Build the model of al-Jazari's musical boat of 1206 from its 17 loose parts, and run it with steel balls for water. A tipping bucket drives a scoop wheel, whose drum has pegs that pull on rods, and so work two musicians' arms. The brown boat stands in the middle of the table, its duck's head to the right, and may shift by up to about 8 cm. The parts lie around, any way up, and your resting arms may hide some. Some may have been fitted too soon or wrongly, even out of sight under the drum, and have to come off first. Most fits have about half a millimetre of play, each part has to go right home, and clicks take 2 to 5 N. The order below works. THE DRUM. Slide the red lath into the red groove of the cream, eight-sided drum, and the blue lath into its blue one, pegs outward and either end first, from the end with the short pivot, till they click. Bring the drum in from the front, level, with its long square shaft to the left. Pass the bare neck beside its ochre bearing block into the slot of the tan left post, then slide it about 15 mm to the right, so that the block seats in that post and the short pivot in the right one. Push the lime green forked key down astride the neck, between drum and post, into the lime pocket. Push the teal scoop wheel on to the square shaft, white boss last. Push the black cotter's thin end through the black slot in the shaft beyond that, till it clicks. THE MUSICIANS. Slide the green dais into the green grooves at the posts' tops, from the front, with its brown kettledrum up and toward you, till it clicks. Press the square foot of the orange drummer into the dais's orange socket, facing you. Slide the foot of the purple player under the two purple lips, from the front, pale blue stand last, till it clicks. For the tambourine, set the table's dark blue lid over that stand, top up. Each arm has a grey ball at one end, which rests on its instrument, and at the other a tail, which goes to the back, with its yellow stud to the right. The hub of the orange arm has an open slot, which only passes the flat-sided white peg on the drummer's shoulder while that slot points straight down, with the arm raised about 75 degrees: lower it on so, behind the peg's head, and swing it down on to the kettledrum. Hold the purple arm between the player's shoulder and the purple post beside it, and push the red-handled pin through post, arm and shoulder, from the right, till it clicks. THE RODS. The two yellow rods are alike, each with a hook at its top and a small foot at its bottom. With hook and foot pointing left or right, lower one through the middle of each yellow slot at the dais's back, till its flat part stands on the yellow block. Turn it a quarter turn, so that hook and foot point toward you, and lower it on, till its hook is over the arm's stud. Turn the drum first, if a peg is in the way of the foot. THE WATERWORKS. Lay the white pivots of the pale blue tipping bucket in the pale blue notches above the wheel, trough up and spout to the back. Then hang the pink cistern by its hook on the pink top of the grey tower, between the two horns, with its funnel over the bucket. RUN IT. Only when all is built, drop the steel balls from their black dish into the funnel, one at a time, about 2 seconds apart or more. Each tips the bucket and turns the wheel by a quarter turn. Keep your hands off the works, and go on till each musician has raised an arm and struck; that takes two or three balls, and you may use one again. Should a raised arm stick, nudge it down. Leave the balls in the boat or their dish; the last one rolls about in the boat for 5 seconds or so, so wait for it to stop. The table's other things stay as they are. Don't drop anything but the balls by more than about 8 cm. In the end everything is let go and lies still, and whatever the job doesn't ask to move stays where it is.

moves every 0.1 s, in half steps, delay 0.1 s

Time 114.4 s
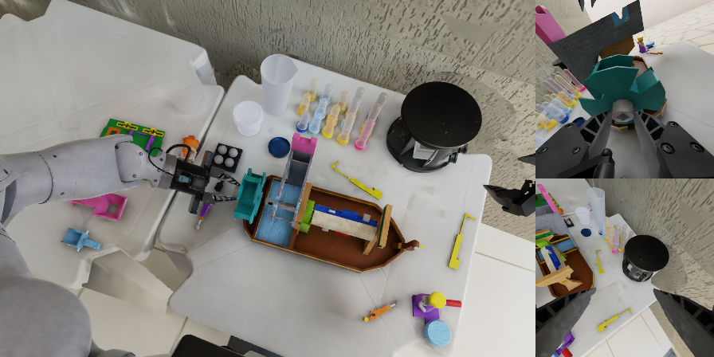C567 R604651316477579557582484555082e607576206 L481698326588547492472535411028e398606290

L514502492
L511500493
L507500496
L503500497
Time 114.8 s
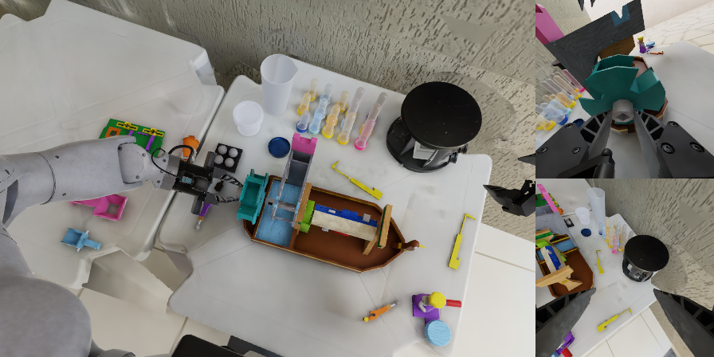C567 R604651316477579557582484555082e607576206 L483698326588547492473535411028e398607290

L503500497
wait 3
L505500497
L508500498
L510500497
L510500497
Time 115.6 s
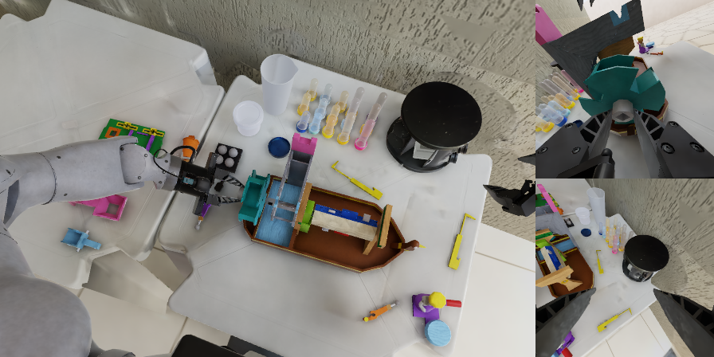C567 R604651316477579557582484555082e607576206 L484698325588547491472535411028e398607290

L512500497
L512500497
L511498495
L508498498
